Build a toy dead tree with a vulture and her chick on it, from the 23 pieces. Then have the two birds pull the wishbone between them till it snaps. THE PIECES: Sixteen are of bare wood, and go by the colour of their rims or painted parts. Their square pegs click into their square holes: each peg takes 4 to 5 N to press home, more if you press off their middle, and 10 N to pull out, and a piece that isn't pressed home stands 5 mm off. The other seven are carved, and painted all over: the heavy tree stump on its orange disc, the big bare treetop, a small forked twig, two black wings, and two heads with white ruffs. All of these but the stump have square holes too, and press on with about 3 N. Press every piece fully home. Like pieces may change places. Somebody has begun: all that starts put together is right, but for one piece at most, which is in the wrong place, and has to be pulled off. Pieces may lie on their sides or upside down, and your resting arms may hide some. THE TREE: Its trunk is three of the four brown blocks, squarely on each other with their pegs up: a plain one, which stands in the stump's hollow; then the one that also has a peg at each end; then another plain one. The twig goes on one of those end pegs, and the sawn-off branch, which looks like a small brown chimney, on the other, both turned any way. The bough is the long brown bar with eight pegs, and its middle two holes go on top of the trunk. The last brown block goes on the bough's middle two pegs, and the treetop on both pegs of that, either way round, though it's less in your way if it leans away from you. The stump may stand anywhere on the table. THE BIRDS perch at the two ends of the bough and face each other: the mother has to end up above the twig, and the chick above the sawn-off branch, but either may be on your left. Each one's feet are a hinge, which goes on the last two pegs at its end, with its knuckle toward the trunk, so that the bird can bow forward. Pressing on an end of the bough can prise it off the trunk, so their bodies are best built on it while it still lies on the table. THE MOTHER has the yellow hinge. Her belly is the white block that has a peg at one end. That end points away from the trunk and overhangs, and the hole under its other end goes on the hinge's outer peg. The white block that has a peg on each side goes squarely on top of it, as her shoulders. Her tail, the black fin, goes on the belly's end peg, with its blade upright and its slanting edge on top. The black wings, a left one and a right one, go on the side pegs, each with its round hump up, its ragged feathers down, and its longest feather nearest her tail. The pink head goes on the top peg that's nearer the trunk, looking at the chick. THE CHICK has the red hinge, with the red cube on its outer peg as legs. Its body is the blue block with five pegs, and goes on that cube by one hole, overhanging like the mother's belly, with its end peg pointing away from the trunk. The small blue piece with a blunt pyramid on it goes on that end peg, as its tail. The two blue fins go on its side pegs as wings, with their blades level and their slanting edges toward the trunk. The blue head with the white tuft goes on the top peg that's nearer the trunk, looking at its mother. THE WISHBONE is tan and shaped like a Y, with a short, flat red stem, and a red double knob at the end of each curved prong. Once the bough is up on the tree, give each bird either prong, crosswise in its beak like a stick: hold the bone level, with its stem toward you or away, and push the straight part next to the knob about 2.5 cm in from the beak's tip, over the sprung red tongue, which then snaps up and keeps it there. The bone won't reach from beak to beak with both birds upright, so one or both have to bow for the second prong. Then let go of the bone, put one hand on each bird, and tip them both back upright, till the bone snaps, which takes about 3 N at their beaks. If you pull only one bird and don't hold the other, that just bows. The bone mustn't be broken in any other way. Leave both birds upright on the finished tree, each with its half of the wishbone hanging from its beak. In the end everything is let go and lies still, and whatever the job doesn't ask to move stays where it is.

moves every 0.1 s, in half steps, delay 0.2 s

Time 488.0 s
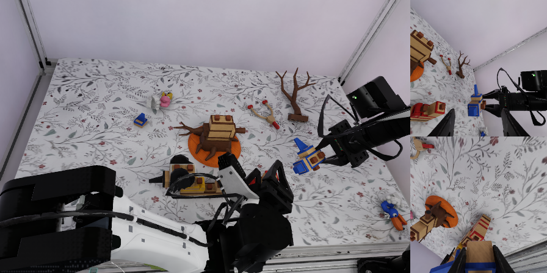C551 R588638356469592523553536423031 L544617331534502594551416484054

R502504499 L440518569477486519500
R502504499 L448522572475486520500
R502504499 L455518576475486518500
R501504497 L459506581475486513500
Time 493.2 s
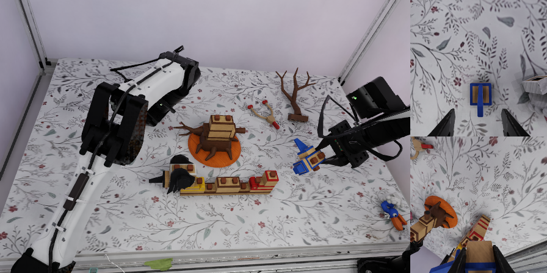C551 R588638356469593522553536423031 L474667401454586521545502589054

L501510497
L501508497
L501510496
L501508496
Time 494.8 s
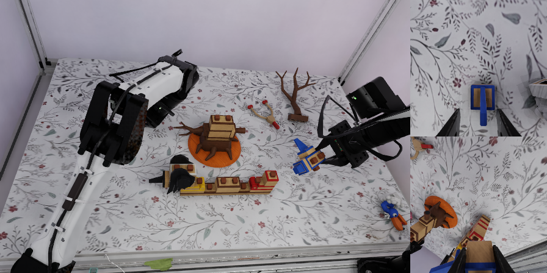C551 R588638356470593522553536423031 L473670400454586521544502590041

L489506510
L491504512
L492504514
L492504514
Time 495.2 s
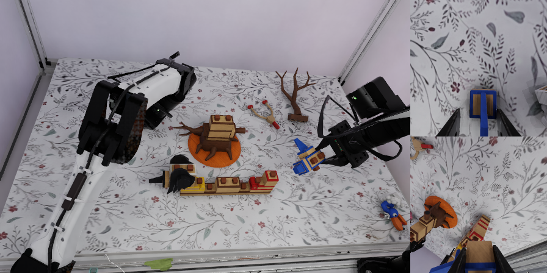C551 R588638356470593522553536423031 L472673401454586520543502590041

L490506512
L490508512
L489508510
L493502509
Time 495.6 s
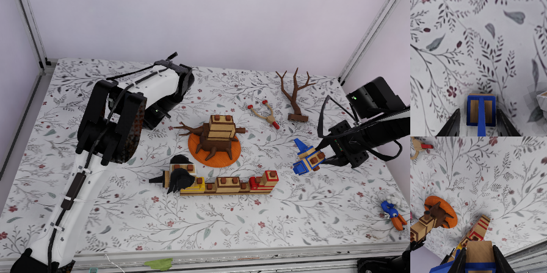C551 R588638356470593522553536423031 L471675402454586521543501590041

L496502508
L498498505
L498498505
L498498505
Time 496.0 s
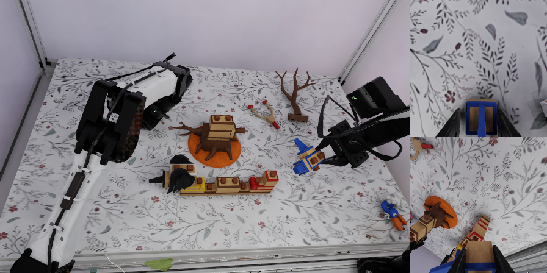C551 R588638356470593522553536423031 L470676402455586521543501590041

L498498505
L497498503
L497498503
hold
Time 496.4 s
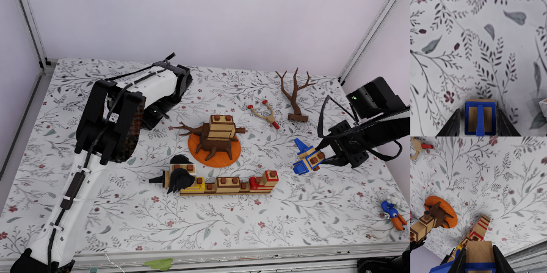C551 R588638356470593522553536423031 L470676403455586522544501590041

hold
hold
hold
hold
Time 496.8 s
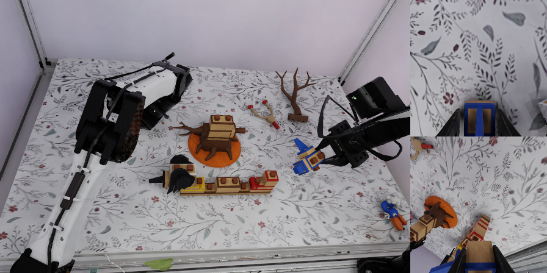C551 R588638356470593522553536423031 L470676403455586522544501590041

L502498499500500500478
L502498499500500500478
L502498499500500500486
L502498499500500500489
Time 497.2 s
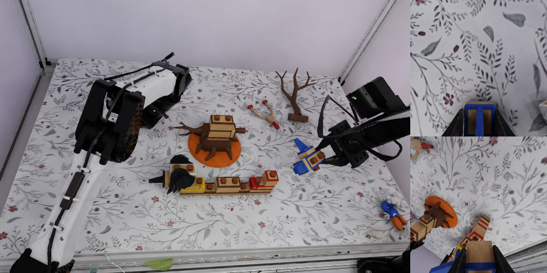C551 R588638356470593522553536423031 L470676403455586522544501590032

L502498499500500500489
L502498499500500500489
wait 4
R490488502498500501490 L503484503
R482478504494498502490 L504468505
R465456509491498505490 L505438509
R449430512489496510490 L503418509
R432406512484494514490 L516404486496508499490
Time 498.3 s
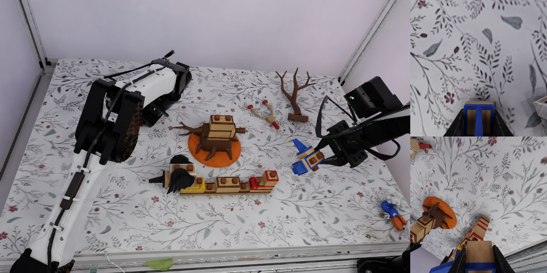C551 R587639357470593521553534423031 L470673404455587523544499590031

R422398503476492517490 L530406459487516500490
R416402492468492516490 L545420426477528500490
R418412481463492516490 L566404412480538497490
R426438467459492515490 L568400411485542493490
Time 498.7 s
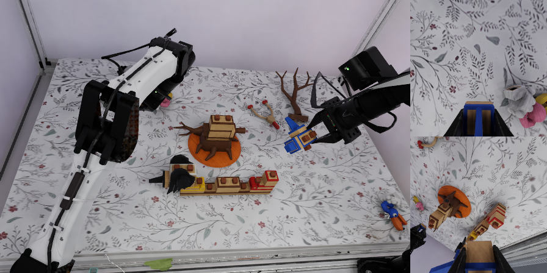C551 R577626364463591517553535423031 L472658404458587525546497589031

R432458461458492513490 L560410414488540491490
R437472457456494514490 L548432423488536491490
R432490461459494515490 L540458424485536495490
R429504464459494515490 L539472422485536495490
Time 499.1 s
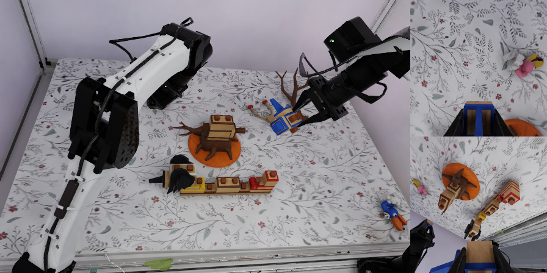C551 R564617365456590503554529421031 L482642392466590528562499579031

R427514465459494517490 L543474418485538495490
R425526470461494516490 L543468418491540493490
R428534471464496518490 L541466419492540490490
R428534473466496519490 L536472419492540490490
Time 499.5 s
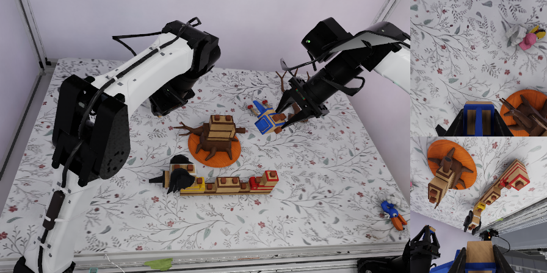C551 R555621364452587487555518419031 L487637379472593526574503568031

R432532476470498522490 L535480421494540489490
R435538473469496520490 L532488420494540489490
R441544468470496517490 L531494421495538491490
R457532463475496513490 L529496421495540491490
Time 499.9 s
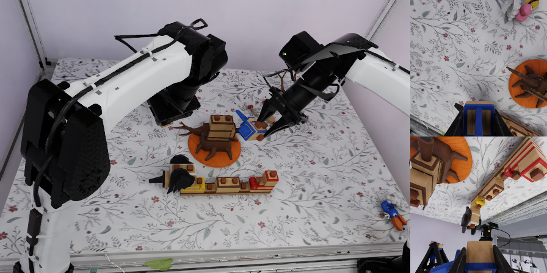C551 R547629363448581475556510418031 L491631365481595526585503553031

R474518458479498512490 L526500420495542491490
R485498459484500510490 L523506428495540491490
R488484466489500510490 L523510428495542493490
R488466473493500511490 L522512426495546493490
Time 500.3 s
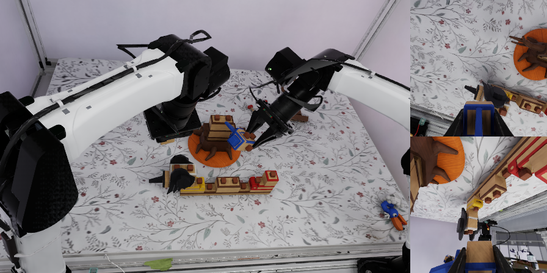C551 R543639360446577466557504418031 L493629351489596525593501537031

R487454475496500512490 L522516443496540495490
R488454474495500510490 L522516443497544499490
R490454474495500510490 L522518445500548500490
R492456473495498508490 L526524442501554504490
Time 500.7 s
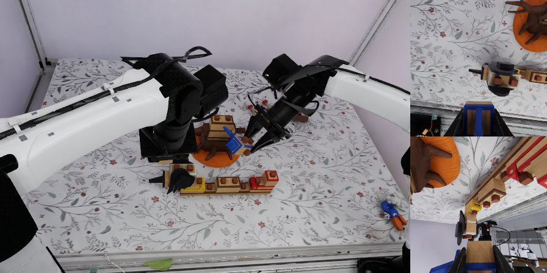C551 R542641360445576465556503417031 L493630339496597525598500518031

R494460477496498508490 L526520444502556506490
R498472484496500506490 L532514459505556509490
R498488490 L533516469507556512490
L538514482509554518490
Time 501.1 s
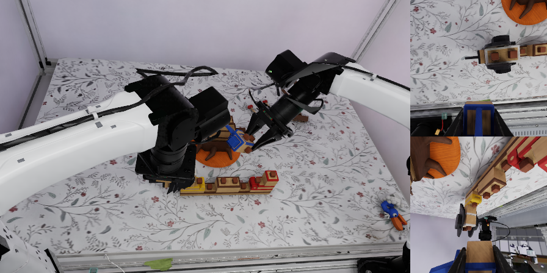C551 R541636358442574465556505417031 L495631328500597525600502494031

R504508499 L540512492512554521490
R504510501 L544506505515552524490
R505510502 L552504513519550527490
R503508503 L563498522521548528490
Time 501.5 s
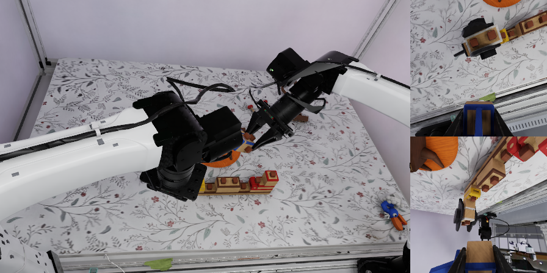C551 R540634357441572464556505417031 L499632322500596527594509468031

R503508503 L569492526524548530490
R503508503 L574492528527546533490
R501506504 L575492530528544535490
R501506504 L580496532529542538490
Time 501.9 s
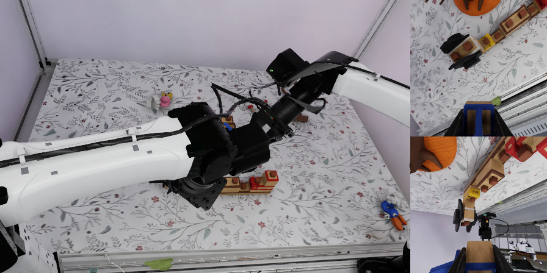C551 R541634356441572464556504417031 L508632323497594535582522448031

R501504504 L581498534531540538490
R501504504 L584500533532538540490
R501504504 L586504530534538541490
R501504504 L589506527534536541490
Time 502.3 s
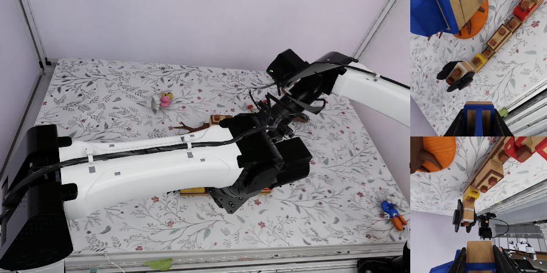C551 R541635356442573464556504417031 L521631326493588547566539436031

R501504504 L588510525537536542490
R501504504 L584514520537534542490
R501504504 L583516517537534544490
R499504503 L579520512537534544490
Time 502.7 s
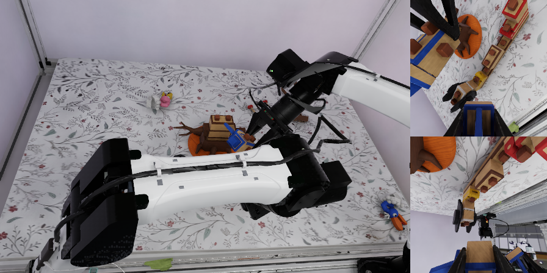C551 R541635356442573464556504417031 L535632328489579560547557433031

R498504501 L576520509537536544490
R498504501 L570522504538534546490
R498504501 L567522503538534546490
R498504501 L565520502540534545490
